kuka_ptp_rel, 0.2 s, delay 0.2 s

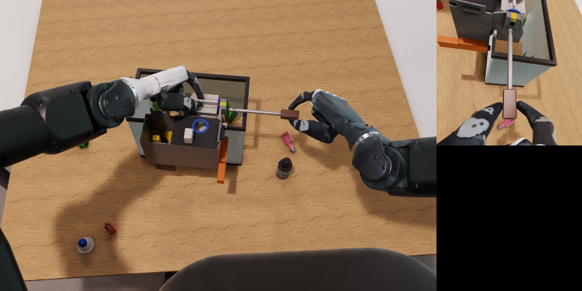R joints -101 -52 123 -21 75 8 -50, 507 -124 220, 29 61 -74, 96 -13 26, 15, tips 11 98 172, 12 135 181, -3 97 122, -22 100 124, -41 101 123. L joints -105 41 -120 8 -71 5 5, 534 44 235, -11 -63 -77, 98 -19 1, 2, tips -10 104 172, -10 130 183, 4 98 123, 23 100 124, 41 103 123. Camera 109 34 886, 45 -2 -89, -5 -100 0

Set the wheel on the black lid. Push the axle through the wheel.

R: PTP_REL {A1 -0.24, A2 0.41, A3 -0.16, A4 -0.18, A5 0.55, A6 0.26, A7 -0.37}
R: GRIP(0.0)
L: GRIP(0.0)
